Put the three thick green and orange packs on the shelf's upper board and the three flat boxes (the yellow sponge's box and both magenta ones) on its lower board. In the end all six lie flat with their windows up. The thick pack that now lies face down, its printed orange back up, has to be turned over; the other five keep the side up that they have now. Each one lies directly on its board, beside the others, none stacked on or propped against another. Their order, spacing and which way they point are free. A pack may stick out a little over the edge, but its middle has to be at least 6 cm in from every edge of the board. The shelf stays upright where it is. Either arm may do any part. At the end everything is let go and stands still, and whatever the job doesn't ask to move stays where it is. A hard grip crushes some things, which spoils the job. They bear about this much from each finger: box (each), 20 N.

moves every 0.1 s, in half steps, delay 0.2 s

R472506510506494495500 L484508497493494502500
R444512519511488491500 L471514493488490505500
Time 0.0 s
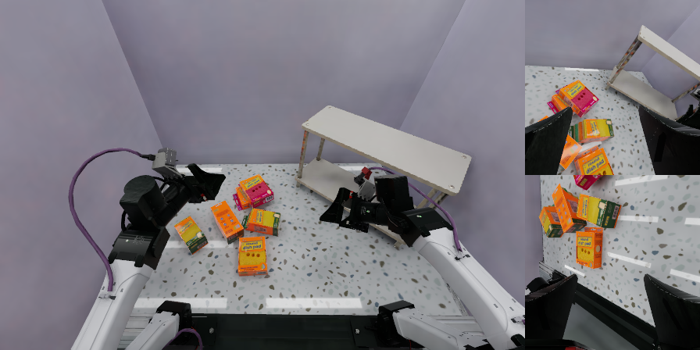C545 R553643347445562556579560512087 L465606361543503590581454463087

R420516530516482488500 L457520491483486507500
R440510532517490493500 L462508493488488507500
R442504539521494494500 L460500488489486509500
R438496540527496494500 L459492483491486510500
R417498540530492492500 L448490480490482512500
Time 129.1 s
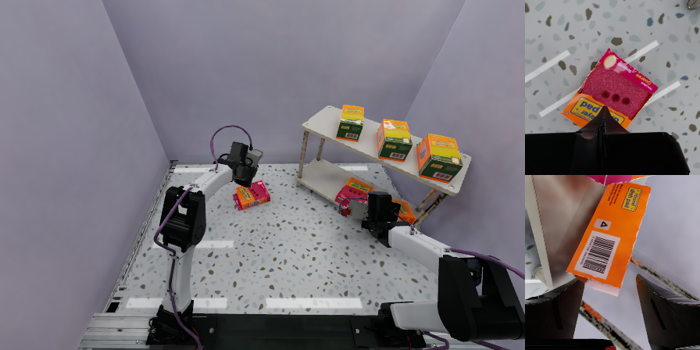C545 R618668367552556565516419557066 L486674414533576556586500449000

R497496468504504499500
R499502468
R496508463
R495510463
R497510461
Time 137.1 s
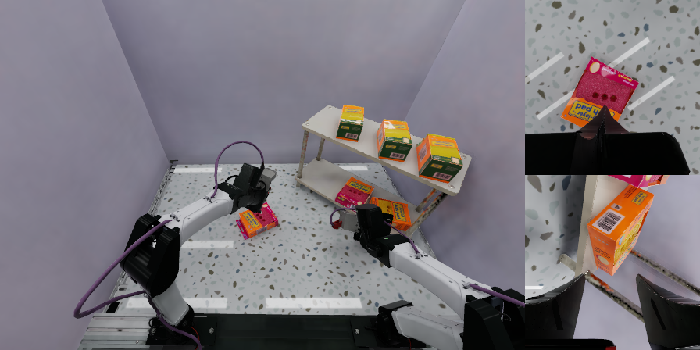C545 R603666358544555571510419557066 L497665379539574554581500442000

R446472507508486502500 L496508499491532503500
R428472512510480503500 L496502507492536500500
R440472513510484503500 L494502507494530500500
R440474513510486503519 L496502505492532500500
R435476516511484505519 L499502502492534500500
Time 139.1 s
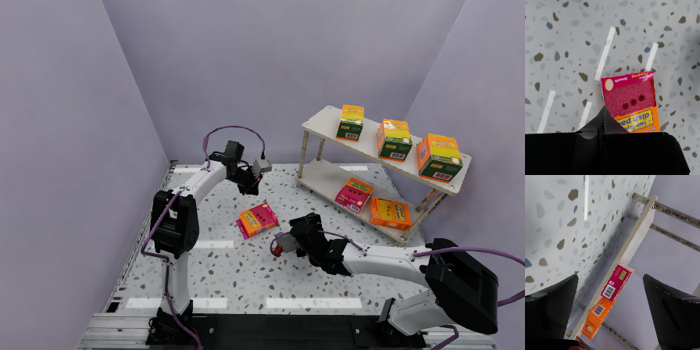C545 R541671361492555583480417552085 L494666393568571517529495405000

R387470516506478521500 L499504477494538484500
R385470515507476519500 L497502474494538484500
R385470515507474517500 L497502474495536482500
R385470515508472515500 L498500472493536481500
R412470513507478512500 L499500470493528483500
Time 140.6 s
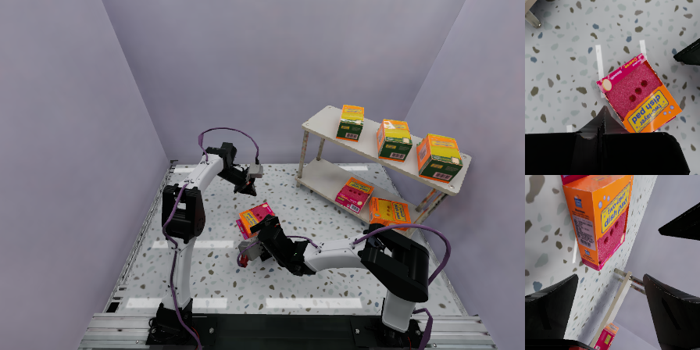C545 R504677364462550578474414544085 L492670394578562492489502401000

R478484518505498510500 L499522470484512483500
R480488519505498510500 L499522468484512483500
R482486518504498507500 L499516468484510485500
R485480516504498507500 L500506471486506485500
R485478514504500507500 L502498473486504485500
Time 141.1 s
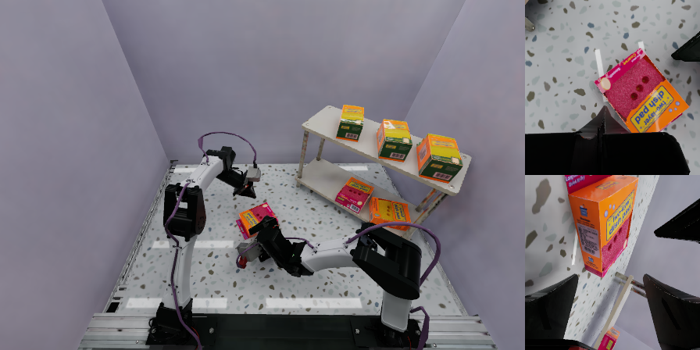C545 R503680364460550577475413543085 L491674393580559488483503402000

R485476514504500507500 L502496473485502487500
R485476514504500507500 L502496473485502487500
R487476515504500507500 L502498473483502487500
R488478513504500507500 L501498475485502489500
R492482512505500506500 L500502479486500492500
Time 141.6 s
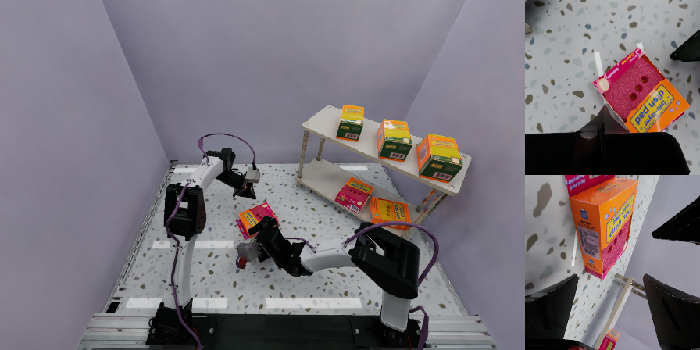C545 R502679364460549577475413542085 L491673393581557487482504402000

R498490508 L503504484489500495500
R501498504 L503504490494500498500
R501500502 L502502494
hold
hold
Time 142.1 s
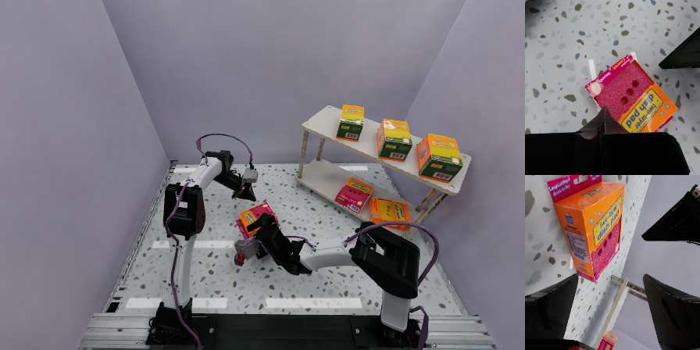C545 R500677366458546578477411541085 L491673390583553484482498402000

hold
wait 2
R498514506498502499500 L502516501
R494526513498506499500 L502530501
R490538518498508499500 L502542501
R492540519500508500500 L503540503
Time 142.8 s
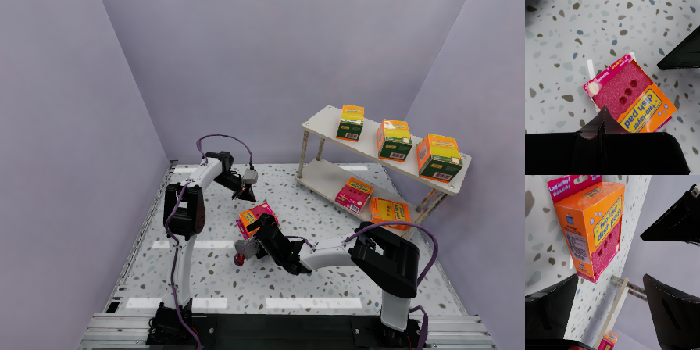C545 R500678366459547578477412541085 L491676389583553482482496402000

R498526512501508502500 L504528507506500500500
R503508509503508505500 L505518510508500500500
R505492506502508507500 L504510514508500500500
R505488506502508507500 L505514512506500500500
R507490504501508504500 L503516509
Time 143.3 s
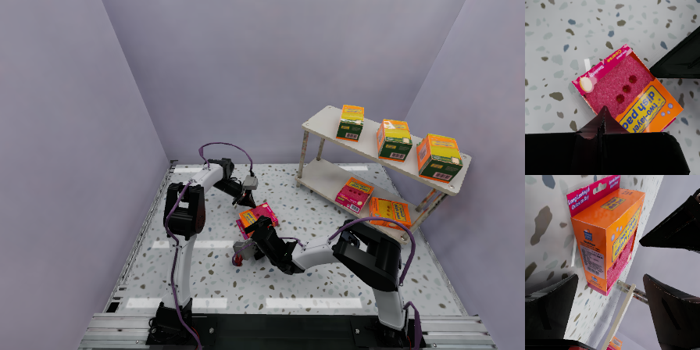C545 R498684368460548578476413542085 L491682388583553482482496402000

R507492504501508504500 L504518507
R508494502501506502500 L501522504
R506494502 L499524504
R504496501 L499524504
L497524503
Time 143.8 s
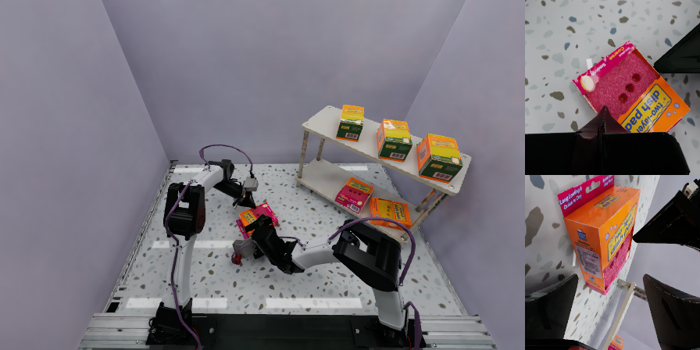C545 R499684369462547579478412542085 L491684388583553483482497402000

L497522503
L497520503
L498520501
L498520501503502505500
L498520501503502505500
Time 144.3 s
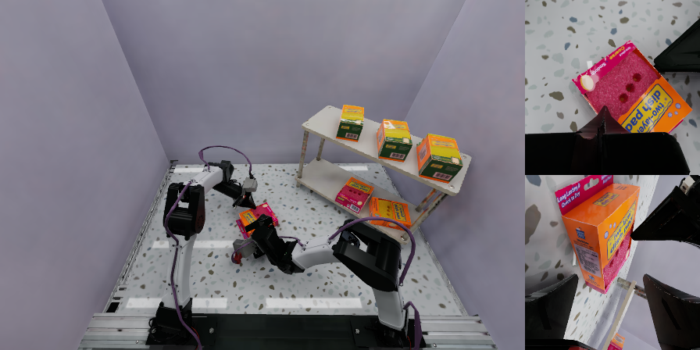C545 R499684369462547580479412542085 L491684388584551483482498402000

L498520501502502507500
L498520501502502507500
L496520501500502506500
L493520502500500506500
L493518502500500506500
L495518503
L496518501
L493518502
R492496512 L493518502
R487496523 L493518502
R484496531 L495518503
R483504528 L495518503
R487522517495496494500 L493518502
R486526512495496494500 L494518500500500506500
R486518512497496495500 L494518500500500506500
R488508513497496495500 L494518500498500506500
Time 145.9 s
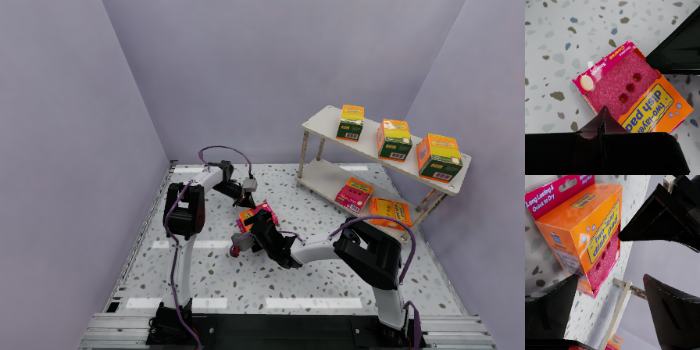C545 R498680373462545581482411542085 L491684389585551484482498402000

R487498515 L493518502498500506500
R484488518 L491518503500500506500
R483474522 L489518507500500508500
R479462527 L488518513498500508500
R482462526 L490518512498500508500
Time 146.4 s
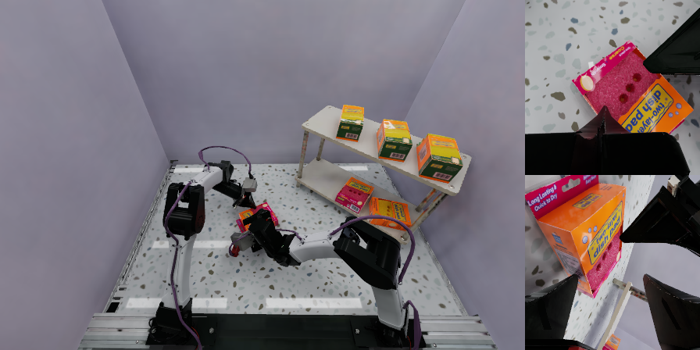C545 R497680373464549579478413544086 L491684389585551484482499402000

R479456527505496506500 L489518515498500508500
R478456525505496506500 L486518511498500508500
R475452526506496508500 L485516514498500508500
R476452524506496508500 L486518512498500508500
R478454525506496508500 L486518512498500508500
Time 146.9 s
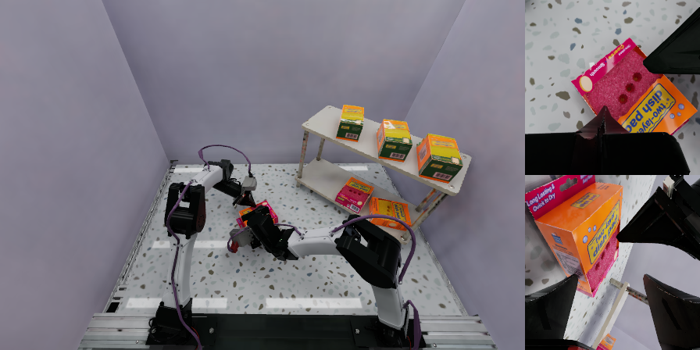C545 R497677376465551579476414545086 L491684391585550484482500402000

R477458520506496508500 L484518510496500507500
R478458523506496508500 L484518512498500508500
R479462521504496507500 L484518510495500509500
R480468517504494507500 L485518508495500509500
R483472516503494505500 L485518508495500509500
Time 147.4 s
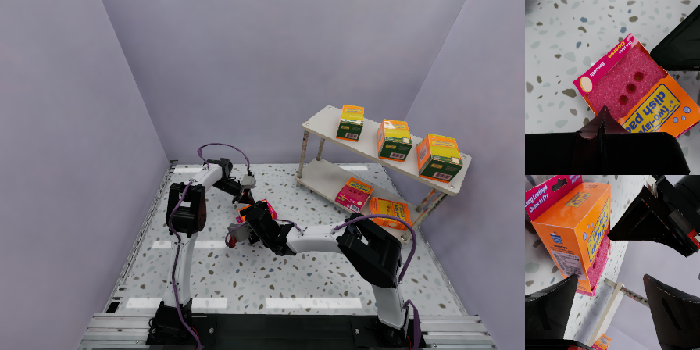C545 R495673379465549580478413544086 L490684394585549484482501402000

R484480512503496505500 L486520504495500509500
R484482510501496504500 L486520504497500510500
R487486509501496504500 L487520500497500510500
R488490505501494504500 L488520498495500509500
R488492505501494504500 L488520498495500509500
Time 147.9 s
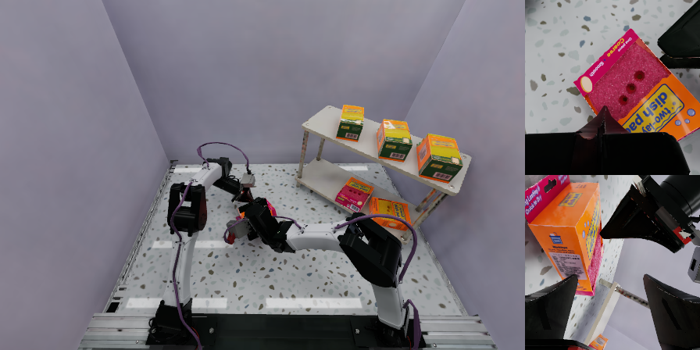C545 R495671380465548581479412543086 L490684395585550484481501402000

R488492505501494504500 L488520498495500509500
R489492503 L488520498495500509500
R489494503 L488520498495500509500
R489494503 L488520498493500510500
R491496502 L489520497493498510500
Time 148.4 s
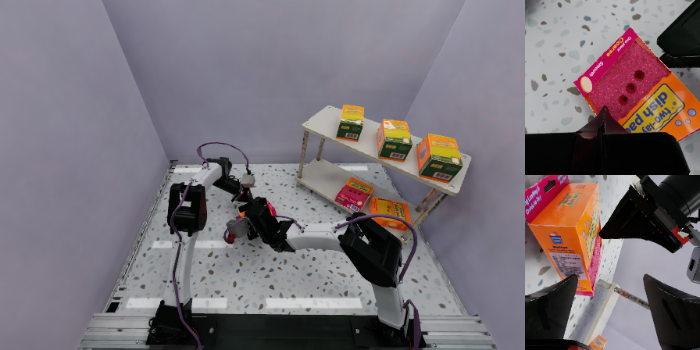C545 R495670380464548580478412542086 L490684395585550485481502402000

R491498502 L489518497493498510500
R492500498 L489518495493500510500
R492502498 L490518493493500510500
R495504496 L490518493493500510500
R495504496 L490518493493498510500
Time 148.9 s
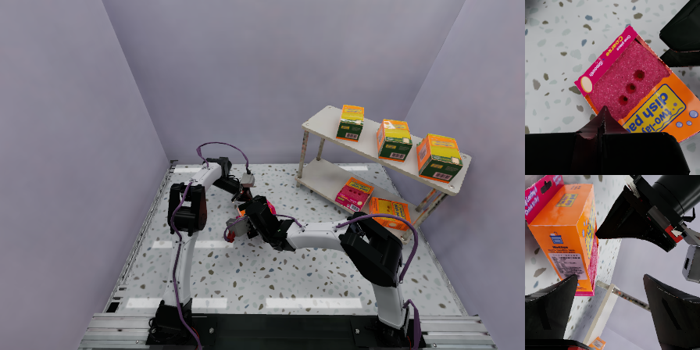C545 R494669381463546580479411541086 L489684396586550485481502402000

R495504496 L490518493493498510500
R495504496 L490518493491498510500
R495506496 L490518493491498510500
R495506496 L490518493491498510500
R495506494 L490518493491498510500
R501504490 L490518493491498510500
R507500485 L489518495491498510500
R513504477 L489518497491498510500
R519510466 L489518497491498510500
R524524461499504498500 L489518497491498510500
R528534463498508493500 L489518495491500510500
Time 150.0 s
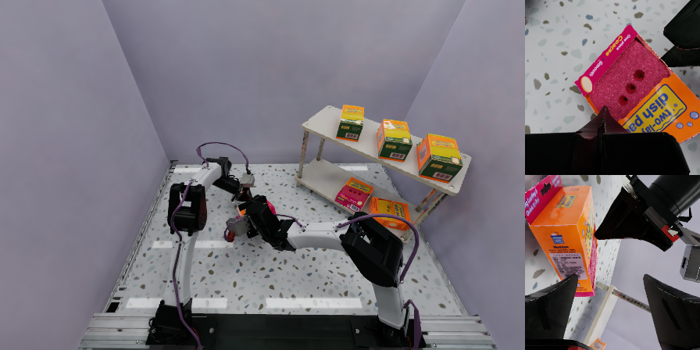C545 R494669380460545579480411541086 L489684396585550485481503402000

R530536469498512491500 L489518495491500510500
R534528479501512490500 L489518495493500510500
R538528484501514490500 L489518495493498508500
R540530485502516488500 L489518495493498508500
R541534483502516488500 L489518495493498508500
